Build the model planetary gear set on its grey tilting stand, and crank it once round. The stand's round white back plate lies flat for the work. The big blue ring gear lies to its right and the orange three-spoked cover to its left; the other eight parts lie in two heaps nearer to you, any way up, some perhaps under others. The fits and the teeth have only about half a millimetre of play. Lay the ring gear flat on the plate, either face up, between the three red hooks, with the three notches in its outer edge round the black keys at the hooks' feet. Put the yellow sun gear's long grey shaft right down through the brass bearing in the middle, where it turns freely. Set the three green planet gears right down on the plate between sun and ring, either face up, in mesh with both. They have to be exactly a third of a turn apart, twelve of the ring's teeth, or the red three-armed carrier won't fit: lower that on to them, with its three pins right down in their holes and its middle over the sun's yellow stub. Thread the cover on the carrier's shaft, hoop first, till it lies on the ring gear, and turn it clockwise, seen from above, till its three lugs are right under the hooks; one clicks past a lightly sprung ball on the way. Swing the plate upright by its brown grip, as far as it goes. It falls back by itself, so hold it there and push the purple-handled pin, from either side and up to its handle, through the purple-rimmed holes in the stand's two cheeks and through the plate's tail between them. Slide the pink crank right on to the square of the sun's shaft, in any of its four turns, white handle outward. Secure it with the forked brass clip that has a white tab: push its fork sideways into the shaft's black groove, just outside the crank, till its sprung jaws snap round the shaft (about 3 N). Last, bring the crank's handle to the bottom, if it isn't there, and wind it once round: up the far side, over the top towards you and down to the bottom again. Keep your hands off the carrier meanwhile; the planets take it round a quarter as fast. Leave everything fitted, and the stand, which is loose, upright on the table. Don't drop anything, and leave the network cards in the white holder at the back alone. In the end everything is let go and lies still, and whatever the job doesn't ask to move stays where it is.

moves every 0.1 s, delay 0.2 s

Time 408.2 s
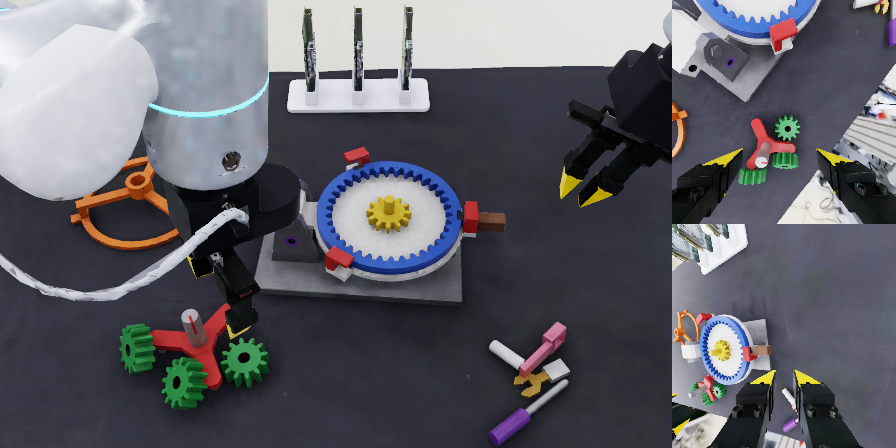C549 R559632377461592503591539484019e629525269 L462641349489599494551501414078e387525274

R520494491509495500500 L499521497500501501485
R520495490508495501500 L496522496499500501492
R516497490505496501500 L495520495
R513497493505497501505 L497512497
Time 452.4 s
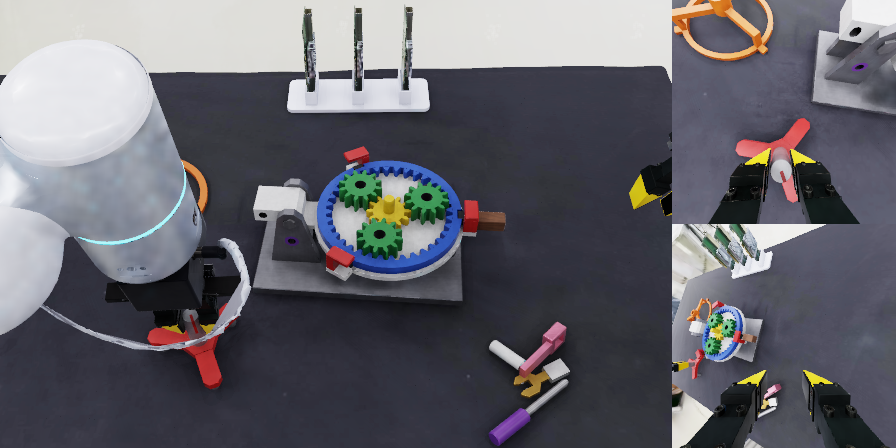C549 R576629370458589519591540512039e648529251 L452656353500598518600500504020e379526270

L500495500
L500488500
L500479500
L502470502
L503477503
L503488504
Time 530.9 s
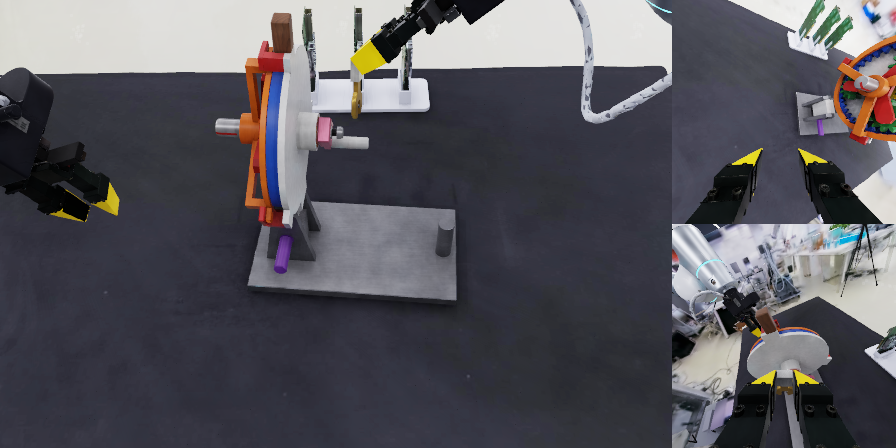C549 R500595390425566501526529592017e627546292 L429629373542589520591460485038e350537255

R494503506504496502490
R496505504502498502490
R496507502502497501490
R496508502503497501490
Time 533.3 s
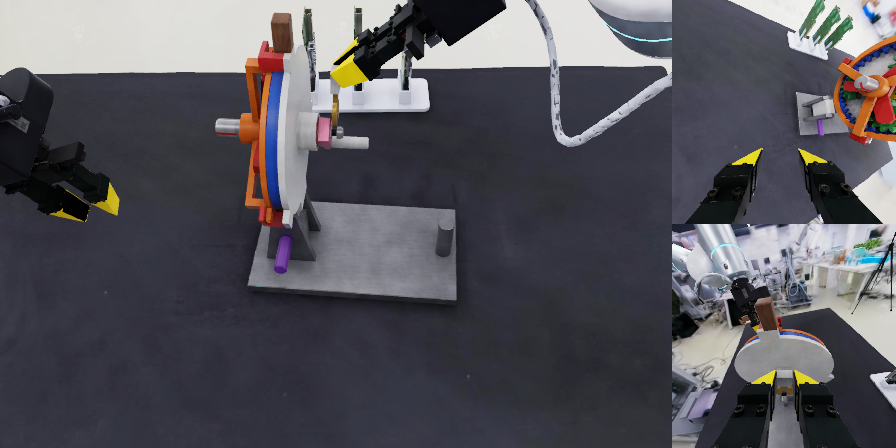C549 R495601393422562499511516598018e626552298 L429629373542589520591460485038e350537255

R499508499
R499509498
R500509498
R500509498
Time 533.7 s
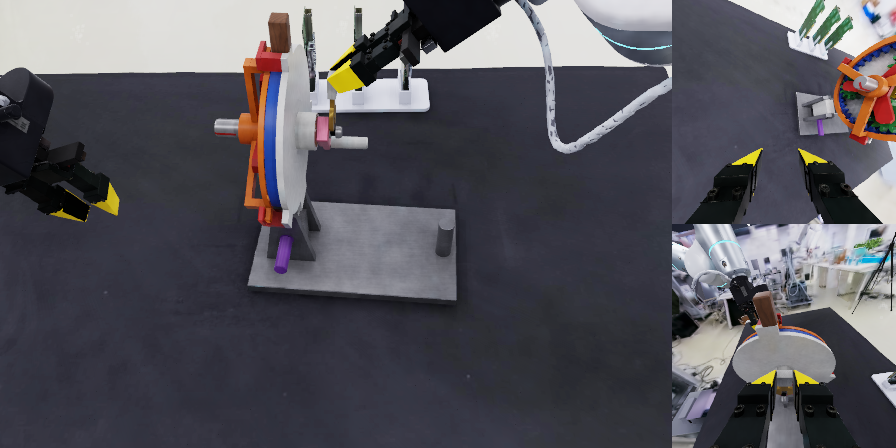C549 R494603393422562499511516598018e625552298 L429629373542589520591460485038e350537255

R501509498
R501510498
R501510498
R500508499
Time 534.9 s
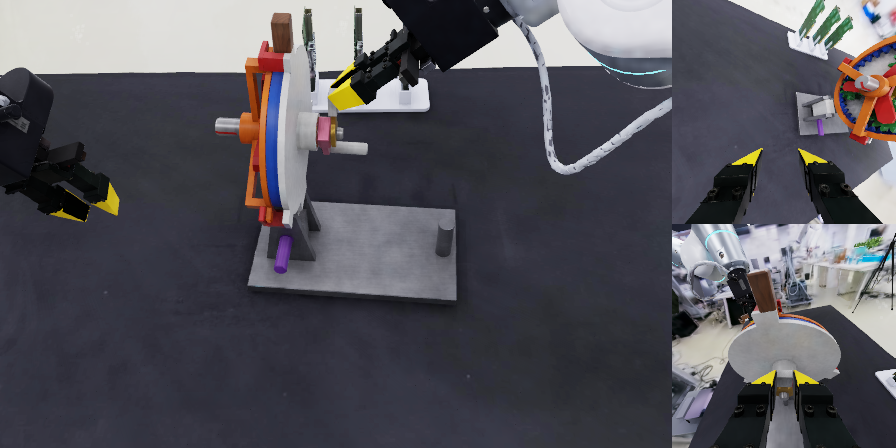C549 R494607392422562499511516598017e626553299 L429629373542589520591460485038e350537255

R501504499
R500503499
R500503499
R500503499
R500503499
R500503499
R500503499
R500503499
R500503499
R500503499499500499514
R500503499499500499506
R500502500
R500498500
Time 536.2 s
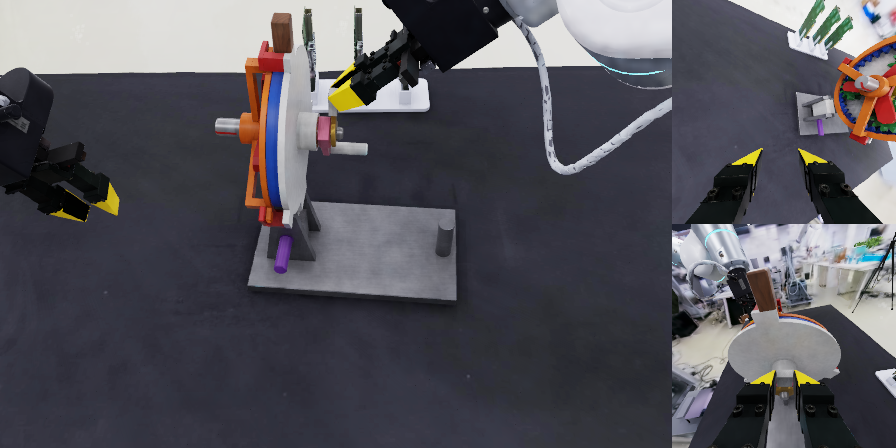C549 R494608392422562499511516598022e626553299 L429629373542589520591460485038e350537255

R500496501
R500496501
R500497500
R505494501
R510490501
R516485502
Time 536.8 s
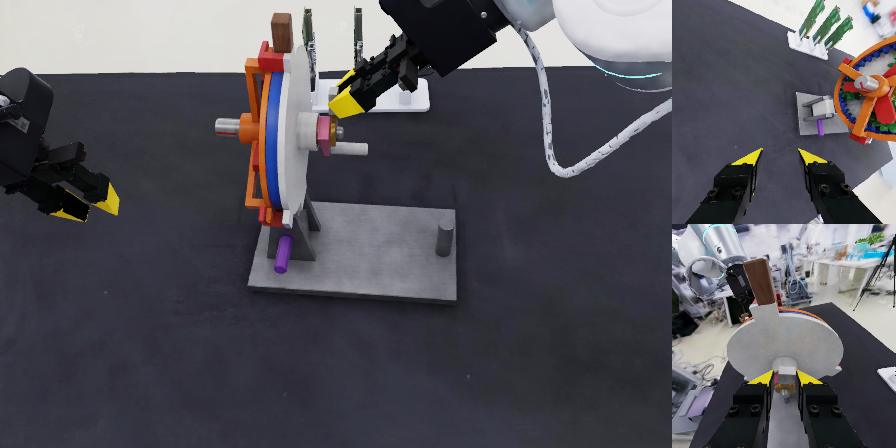C549 R494609391422563498511517598023e626553298 L429629373542589520591460485038e350537255

R521482503
R518502507504502504500
R513522511507502506500
R510541504505500505500
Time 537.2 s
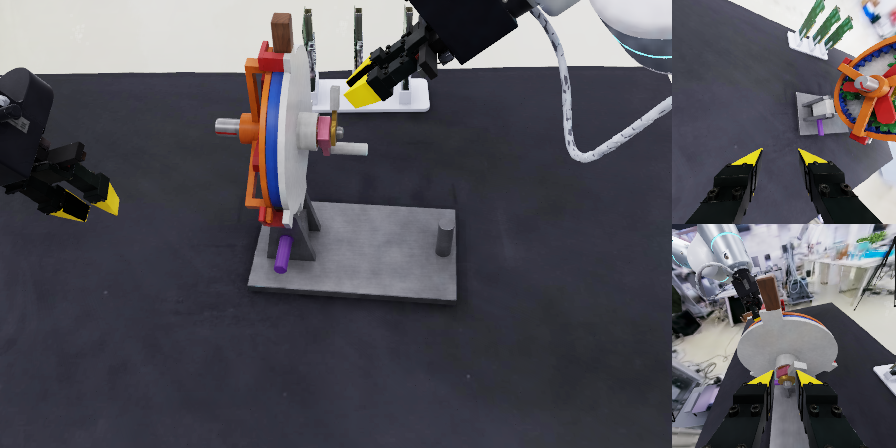C549 R499604392422562499511515598023e629553297 L429629373542589520591460485038e350537255

R506536500502500504500
R504530499502500503505
R503524501503500503505
R503523500502500503500
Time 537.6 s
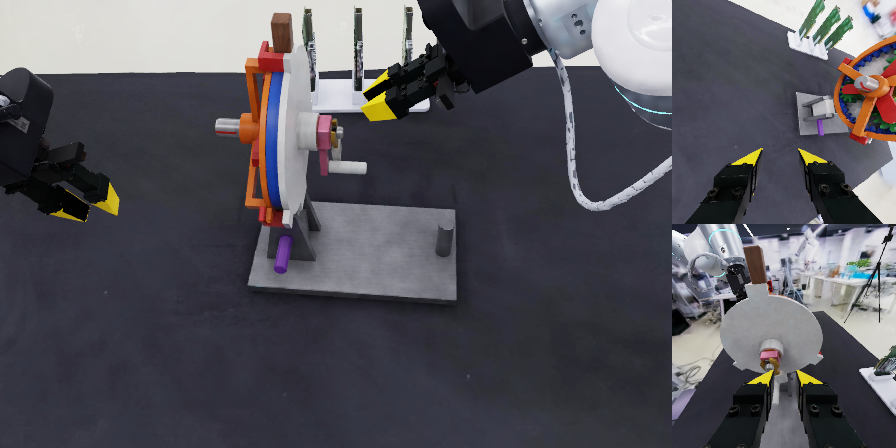C549 R503614395417556506512507599024e633558297 L429629373542589520591460485038e350537255

R502520500502500503500
R502517500
R501514499501500502500
R501510500
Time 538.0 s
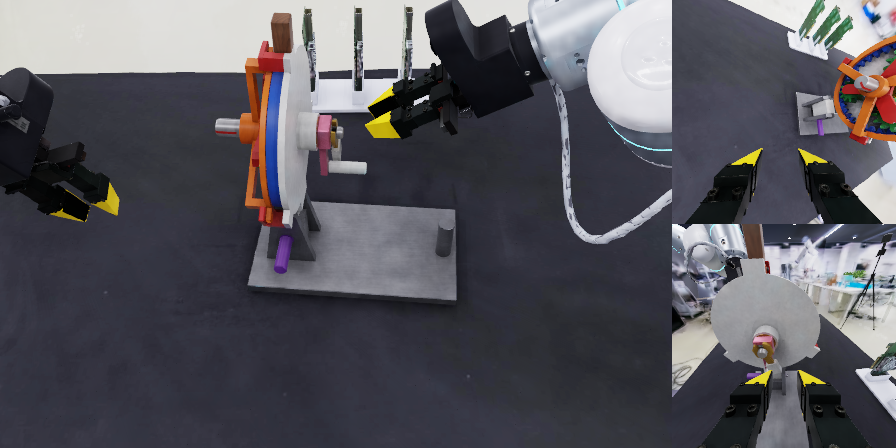C549 R504620396416553509512502599027e635562298 L429629373542589520591460485038e350537255

R500510498
R500509499501500501500
R500508500
R501510499501500501500
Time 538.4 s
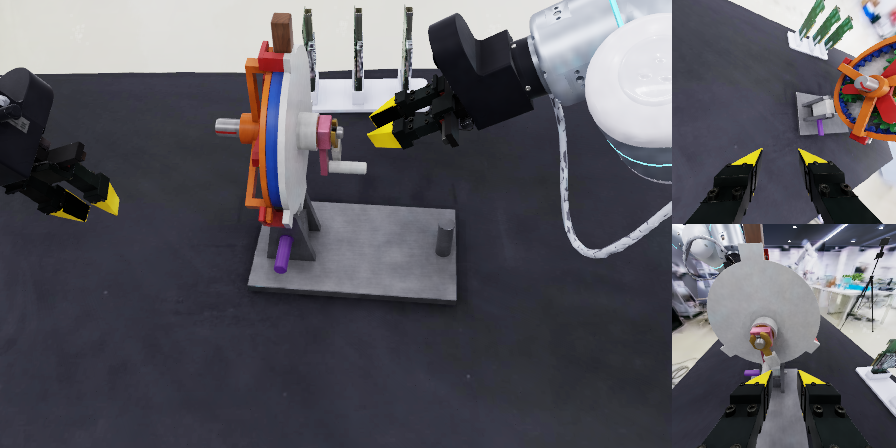C549 R504624397415551510512501599027e636565299 L429629373542589520591460485038e350537255

R500506499
R500504498
R499502498
R500502499
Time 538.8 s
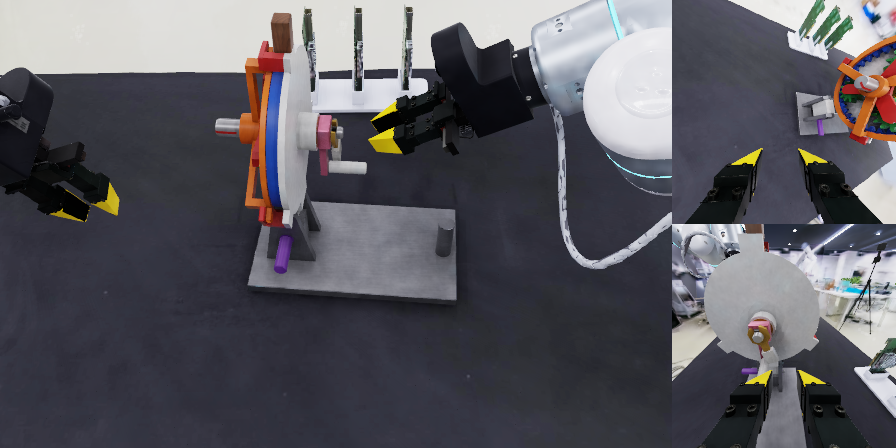C549 R505626397414550511512499599027e636566300 L429629373542589520591460485038e350537255

R500502499
R500502499
hold
hold
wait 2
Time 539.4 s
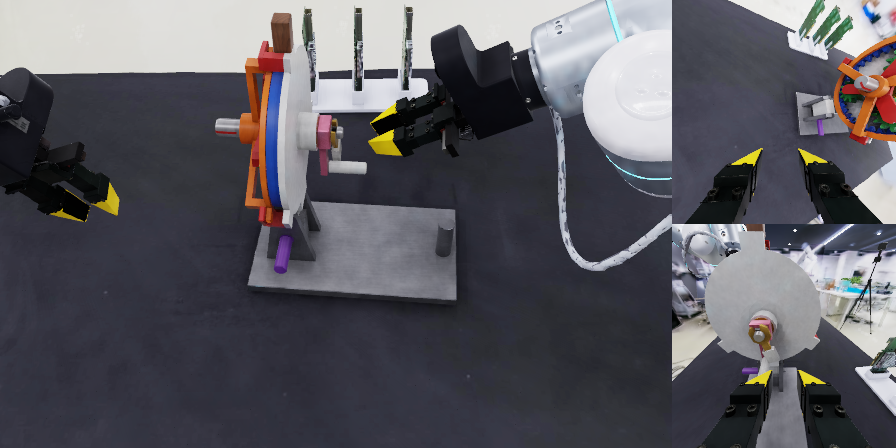C549 R505626397414550511512499599027e636566300 L429629373542589520591460485038e350537255

R496504491
R492507484
R493508484
R494507489499499500500
R494506493
R493506493
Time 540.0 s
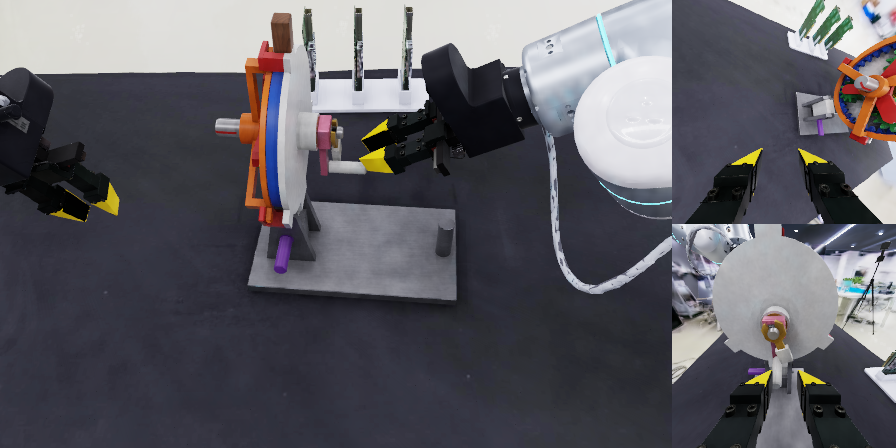C549 R502628392414550510512499599027e636566300 L429629373542589520591460485038e350537255

R492507492
R493506495
R493505498
R494505500
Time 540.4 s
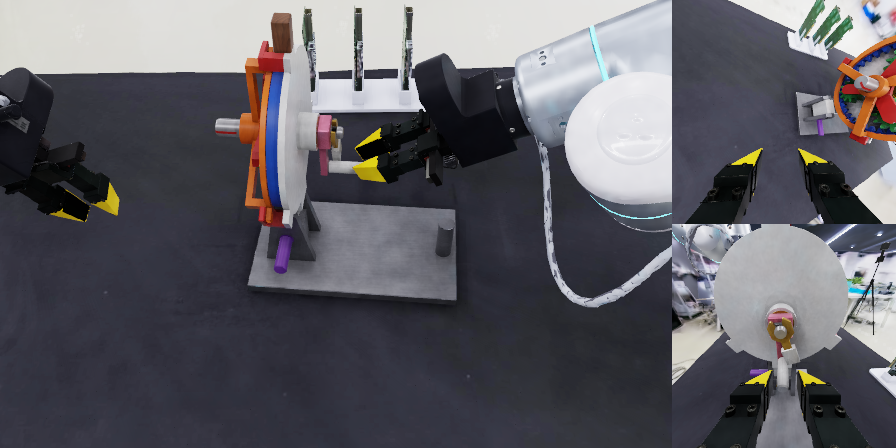C549 R500630390413549510512500599027e635566300 L429629373542589520591460485038e350537255

R494504501
R494504502
R496503502
R498502502500500500472
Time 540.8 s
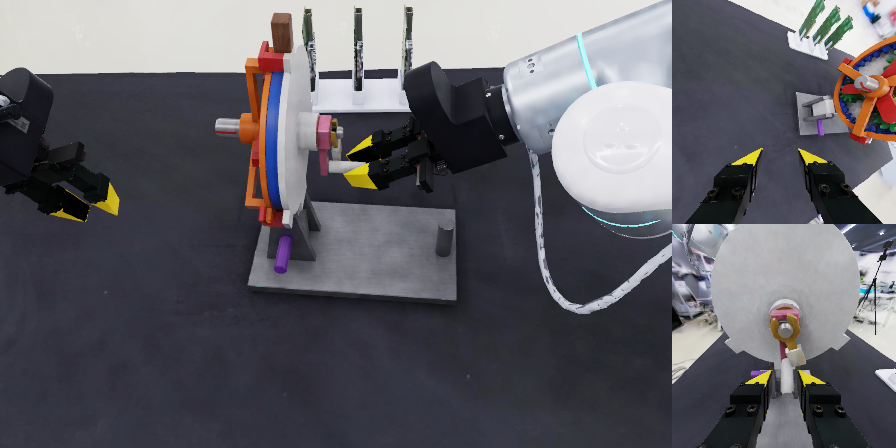C549 R497632389414549510511500599027e634567301 L429629373542589520591460485038e350537255

R500500502500500500472
R500499502500500500486
R501499502500501500487
R501499502500501500487
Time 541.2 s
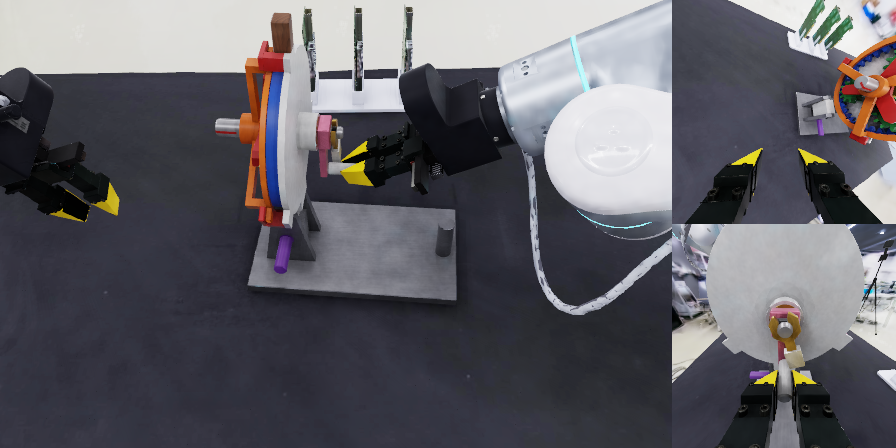C549 R496632390413549510511500599013e633567302 L429629373542589520591460485038e350537255

R500500501500500500487
hold
hold
hold
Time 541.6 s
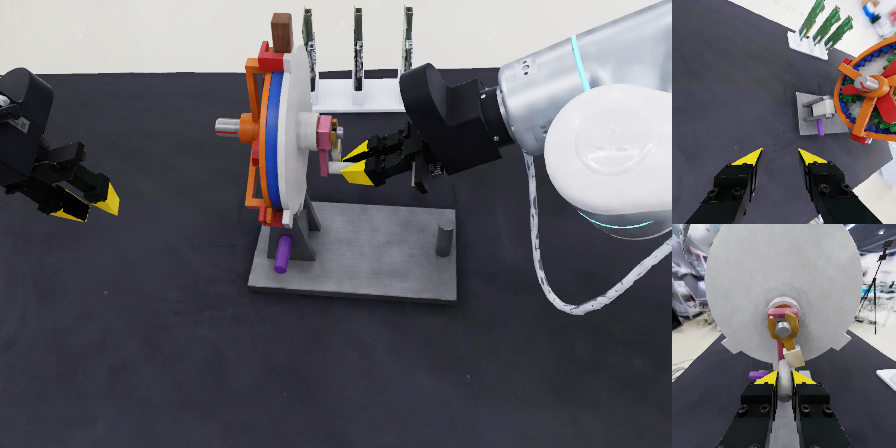C549 R496632390414549510512500599013e633567302 L429629373542589520591460485038e350537255

hold
R500500502
R501500505
R501499509
R501498513
R502495517
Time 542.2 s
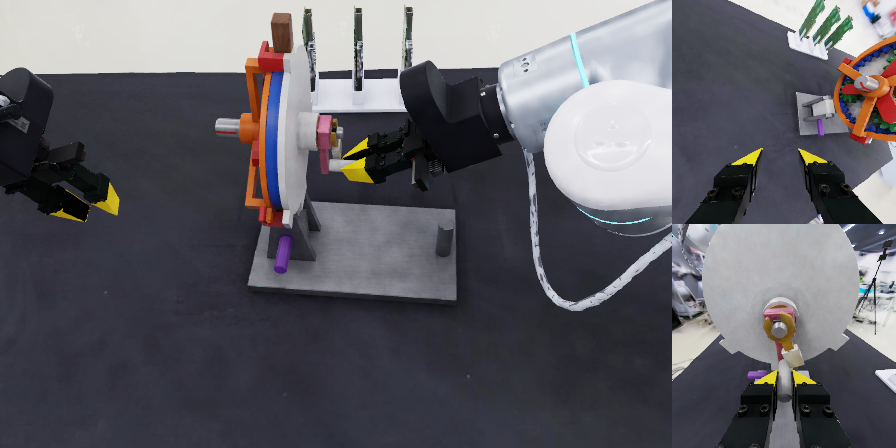C549 R496632391414549510511500599013e632568303 L429629373542589520591460485038e350537255

R503492519
R503488518
R502486518
R502483515
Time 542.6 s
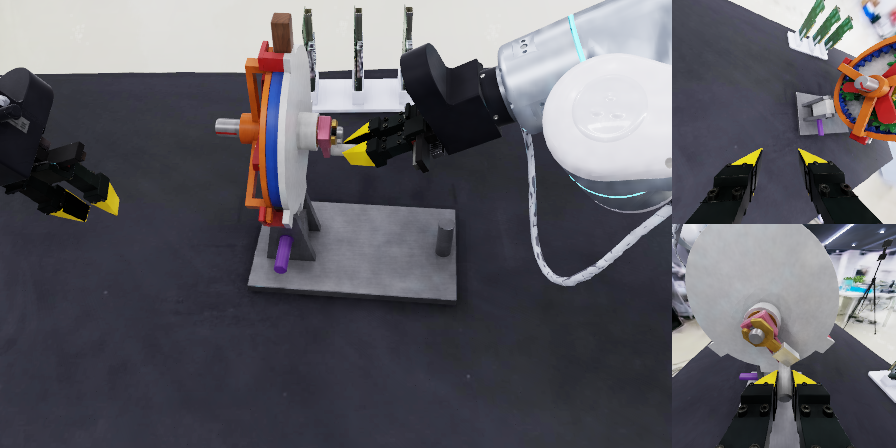C549 R497630397414549509511500599014e631569304 L429629373542589520591460485038e350537255

R501480513
R501479510
R501477508
R501476504
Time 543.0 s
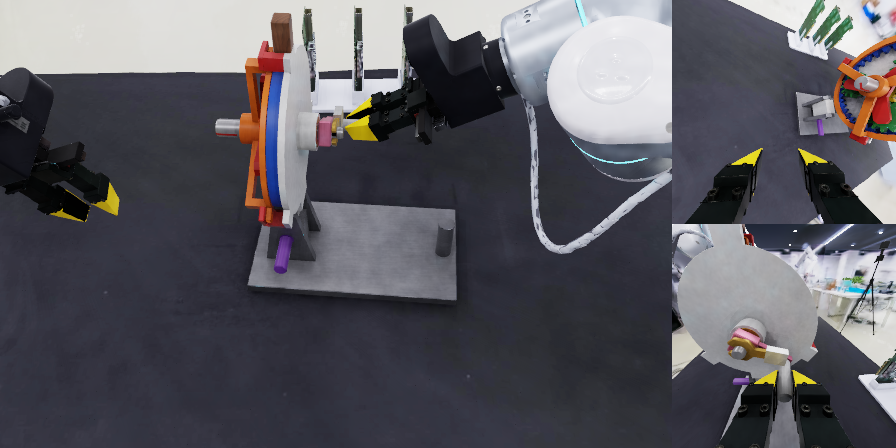C549 R498625402414549509511501599014e630568304 L429629373542589520591460485038e350537255

R500474502
R500474497
R500475494
R500477491
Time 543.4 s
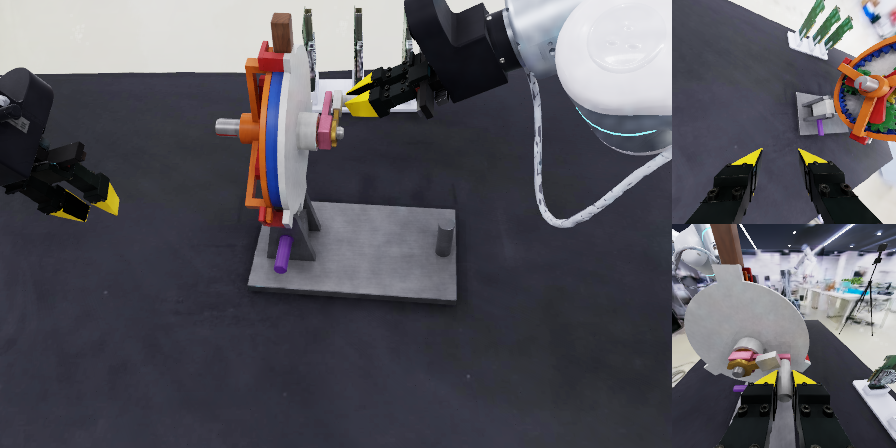C549 R498617403414549510512501599014e630566303 L429629373542589520591460485038e350537255

R499479488
R499482485
R499484483
R498487481
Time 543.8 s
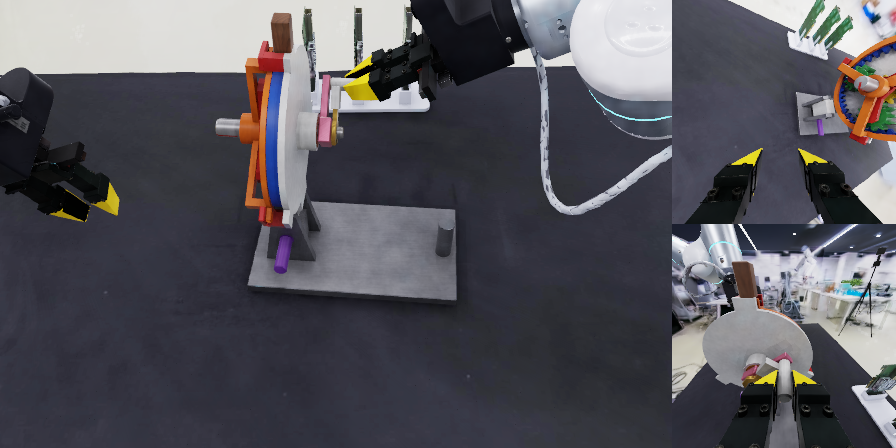C549 R498610400414549510512500599014e631562300 L429629373542589520591460485038e350537255

R498489479
R498493478
R498496477
R499499477
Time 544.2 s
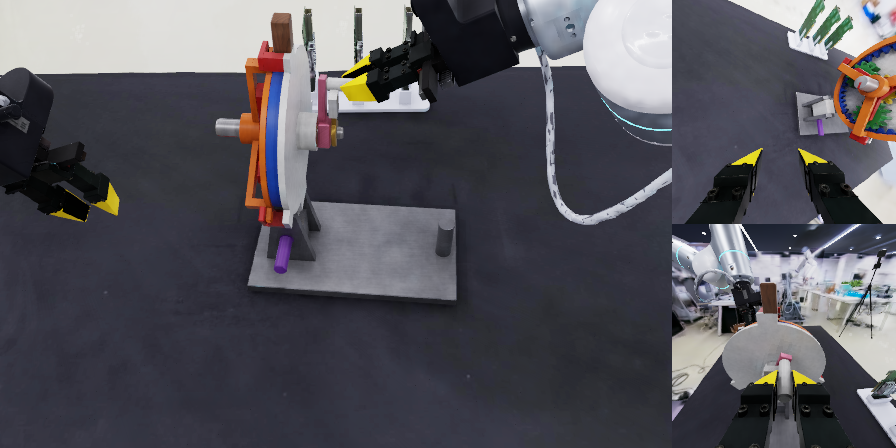C549 R497606393413549510512500599014e634558297 L429629373542589520591460485038e350537255

R499502478
R499506479
R499508480
R499512481
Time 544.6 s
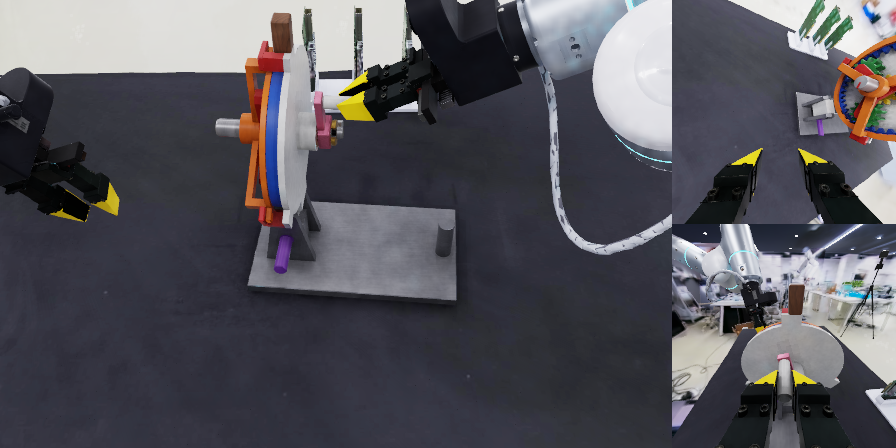C549 R496606385413549510512500599014e636555294 L429629373542589520591460485038e350537255

R499514482
R499517484
R499519486
R499521489
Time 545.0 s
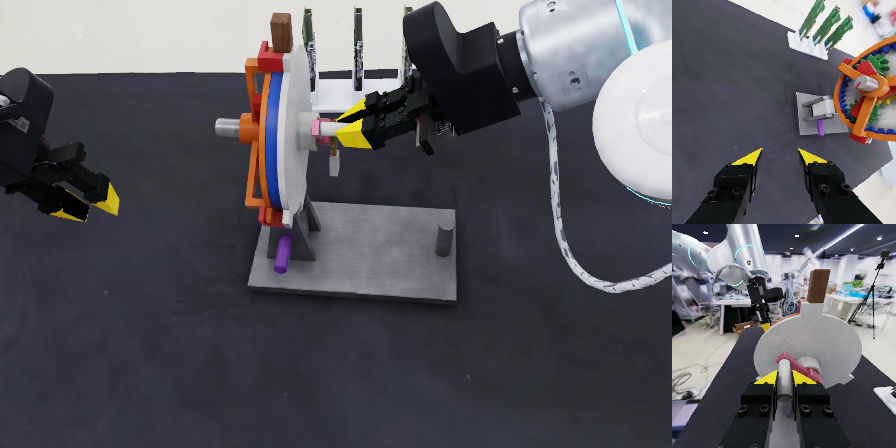C549 R495610379413549511512500599014e637555293 L429629373542589520591460485038e350537255

R499524492
R499526495
R500527498
R501525502
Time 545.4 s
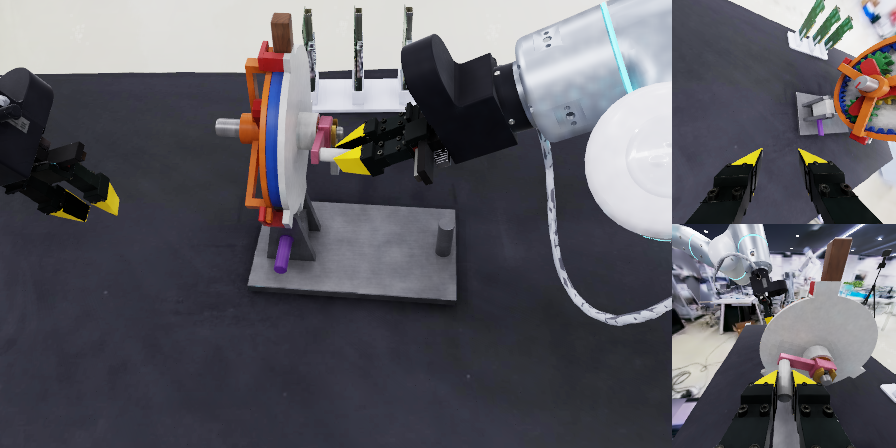C549 R495616377413549511512499599014e637556294 L429629373542589520591460485038e350537255

R501524505
R502522509
R502521512
R502518515
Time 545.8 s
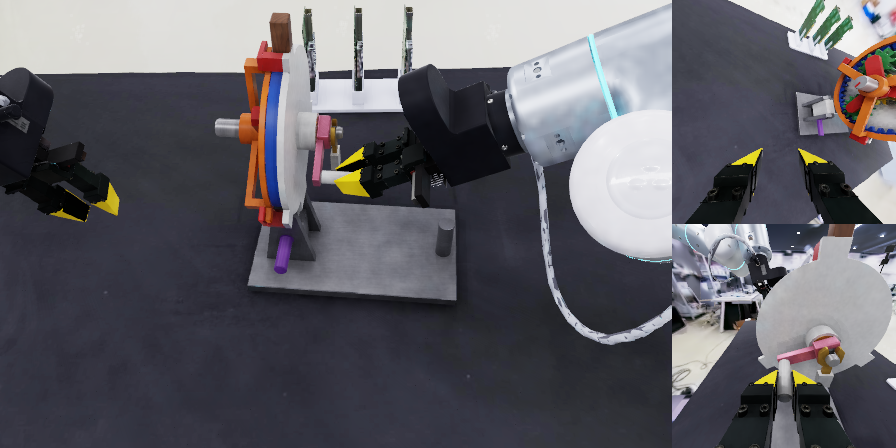C549 R495624378413549510511499599014e636560297 L429629373542589520591460485038e350537255

R502516517
R502510511
R502506511
R501505511
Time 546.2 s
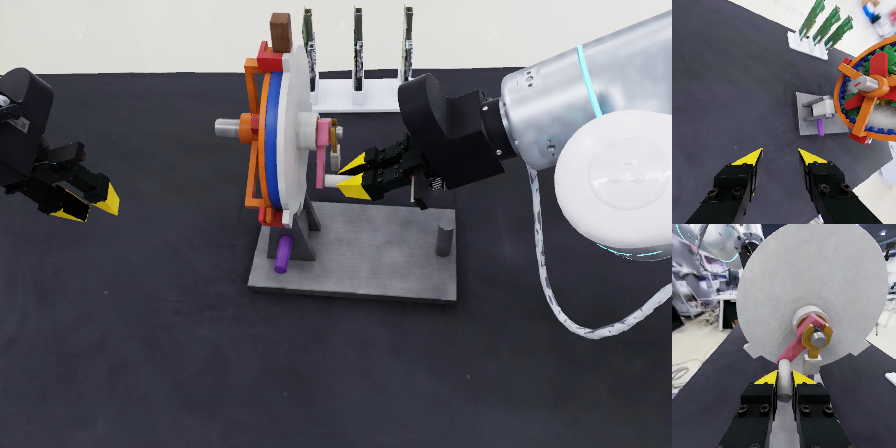C549 R495630382414549510511500599014e635564300 L429629373542589520591460485038e350537255

R502504513
R501503508
R501501507
R501501506
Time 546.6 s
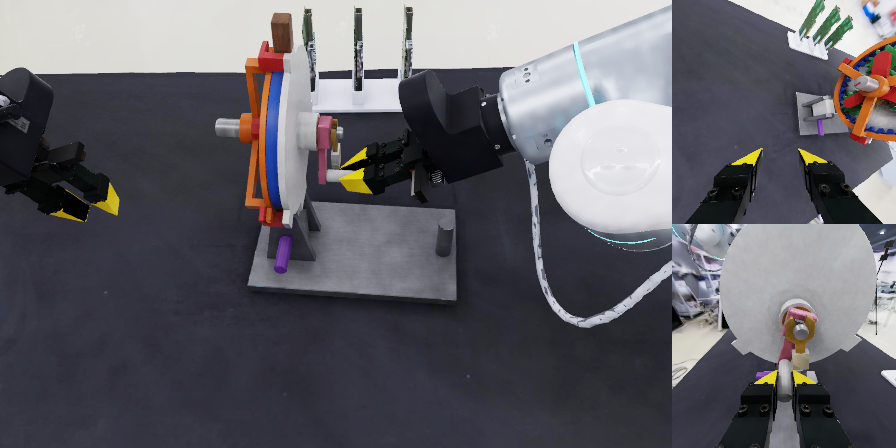C549 R496632387414549510511500599014e634567301 L429629373542589520591460485038e350537255

R501501507
R501500507
R501500505
R501500505
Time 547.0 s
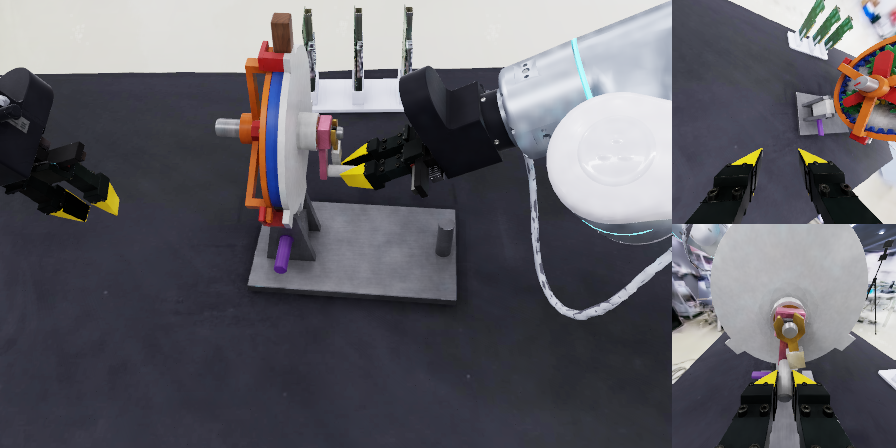C549 R496632389414549510511500599014e634568302 L429629373542589520591460485038e350537255

R501500506
R501499505
R500499502
hold
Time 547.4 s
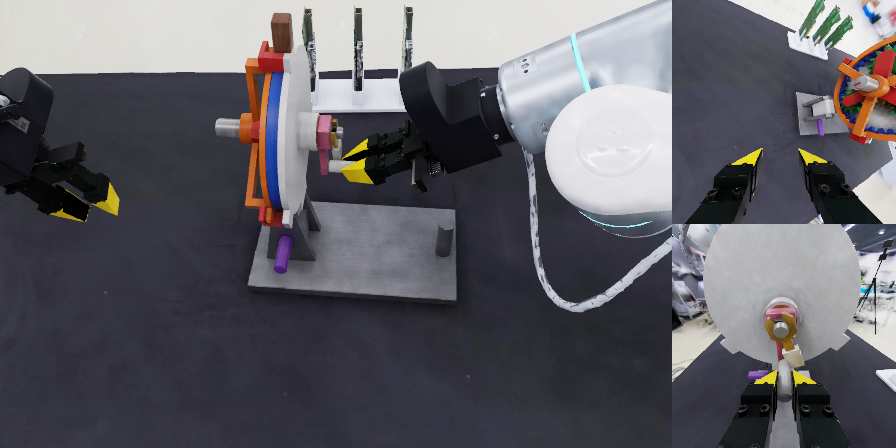C549 R496632391414549510512500599014e633568302 L429629373542589520591460485038e350537255

hold
R500500500500500500516
R500500500500500500516
R500500500500500500512
hold
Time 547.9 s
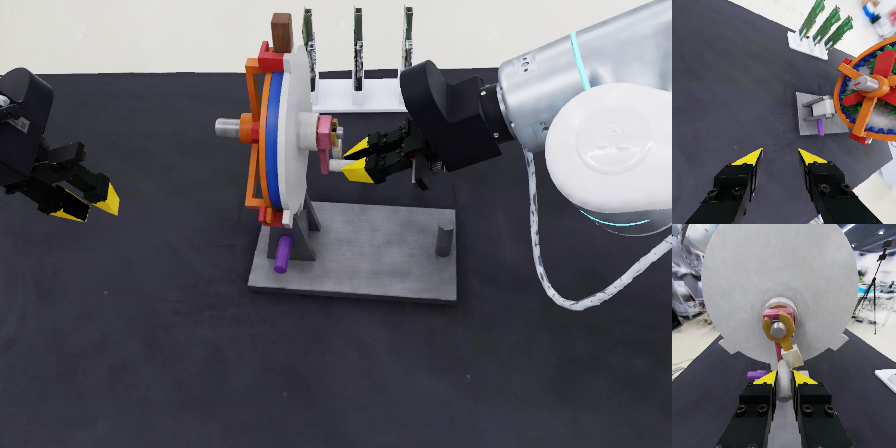C549 R496632391414549510512500599021e633568302 L429629373542589520591460485038e350537255

hold
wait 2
R509495499
R518490498
R525486499
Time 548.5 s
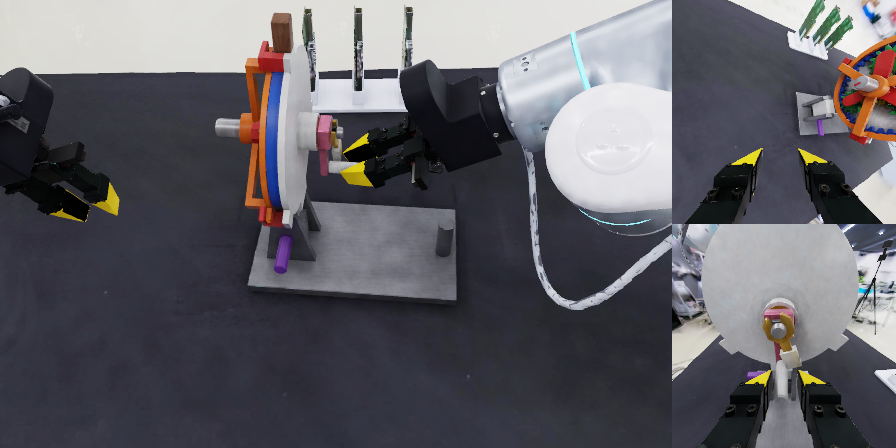C549 R497632391414549510511500599028e634568302 L429629373542589520591460485038e350537255

R526485500
R523487499
R514492499
R511493499
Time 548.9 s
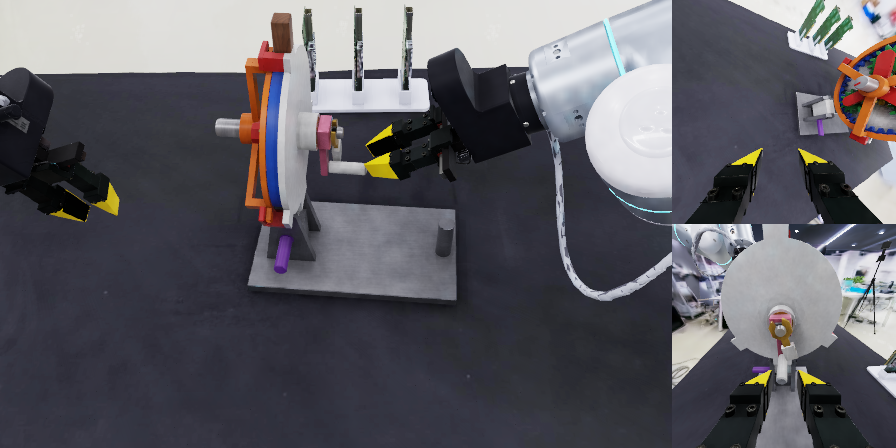C549 R504628390414549510511500599028e639567298 L429629373542589520591460485038e350537255

R511494498
R511494499
R510494500
R508496498
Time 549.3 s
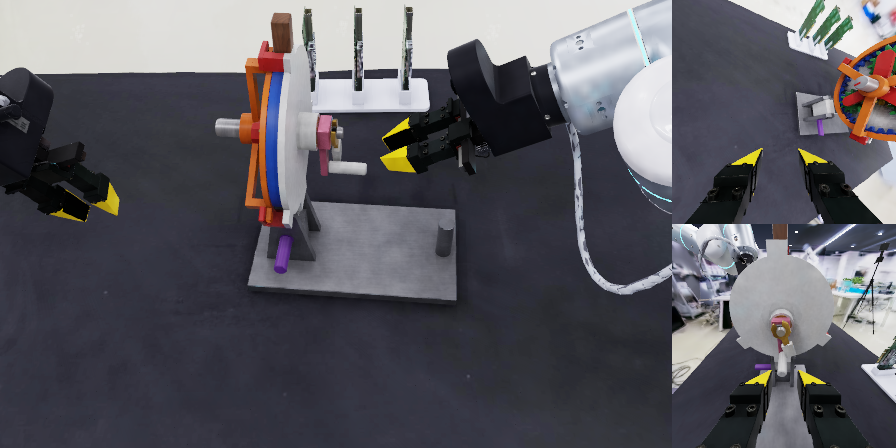C549 R508626390414549510511500599028e642566296 L429629373542589520591460485038e350537255

R507496498
R507496498
R507496499
R506497499
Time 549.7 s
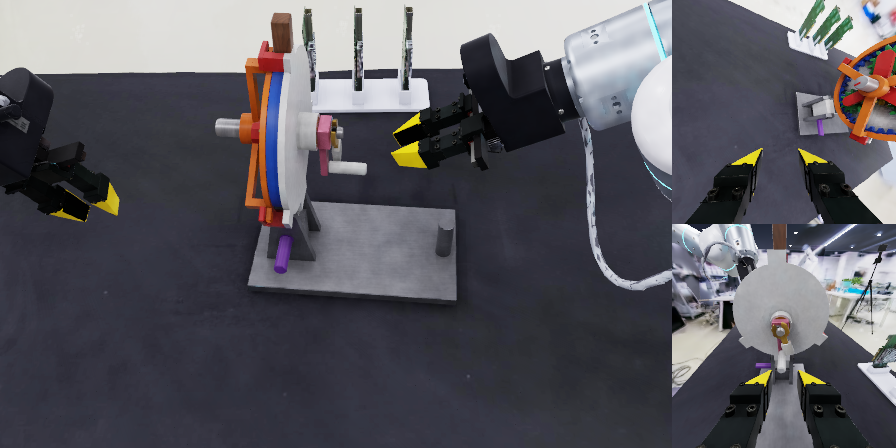C549 R511624390414549510512500599028e644565294 L429629373542589520591460485038e350537255

R504498499
R502500499
hold
hold
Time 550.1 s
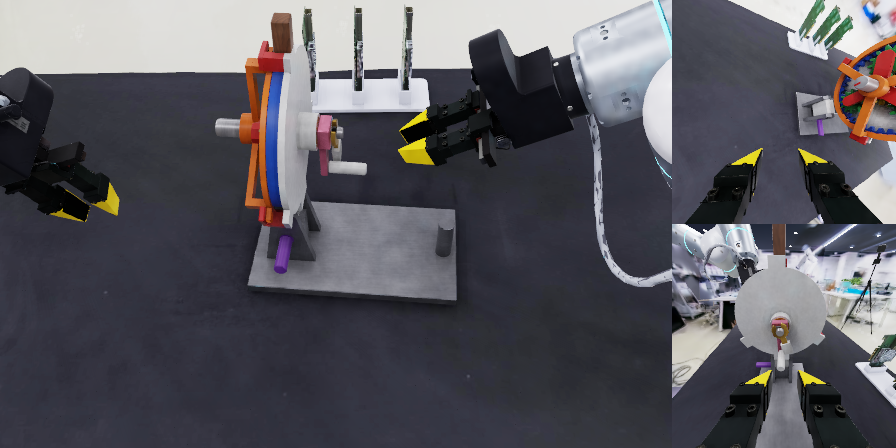C549 R513623390414549510512500599028e645565293 L429629373542589520591460485038e350537255

hold
hold
hold
hold
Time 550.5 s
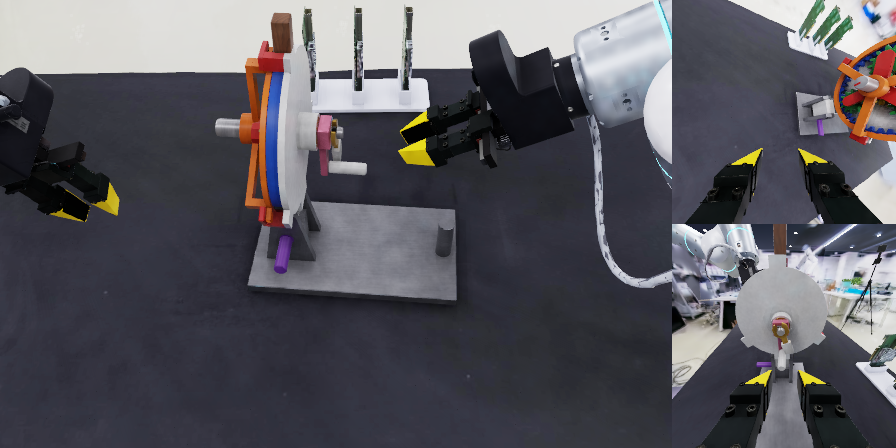C549 R513623389414549510512500599028e645565293 L429629373542589520591460485038e350537255

hold
hold
hold
hold
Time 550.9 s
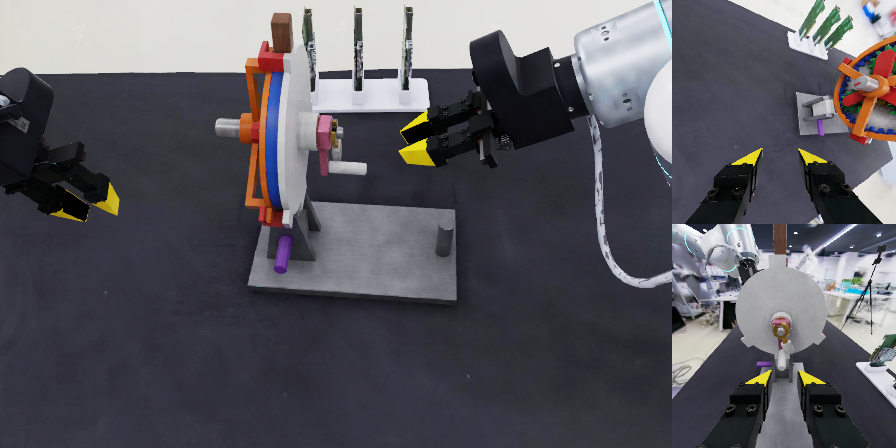C549 R513623389414549510512500599028e645564293 L429629373542589520591460485038e350537255

hold
hold
hold
hold
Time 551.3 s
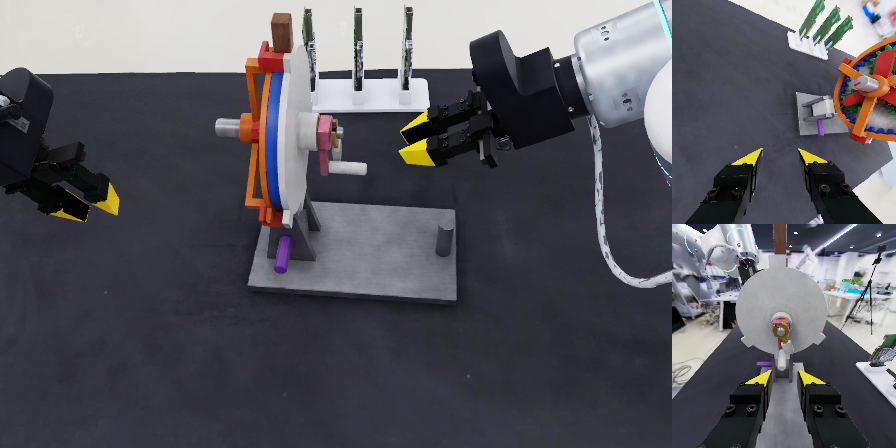C549 R513623389414549510512500599028e645564293 L429629373542589520591460485038e350537255

done
